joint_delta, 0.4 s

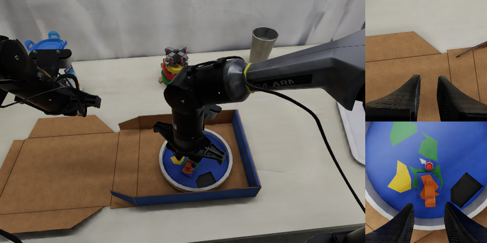R joints 54 115 -77 -2 57 92, 219 9 78, 1 0 -100, -60 -80 -1, 31. L joints -5 82 -47 -5 35 7, 317 255 164, 40 -6 -92, -16 -99 0, 18. Camera -49 37 548, 63 -4 -78, -9 -100 -2

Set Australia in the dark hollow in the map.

R491530535498435474501 L500500500500500499499
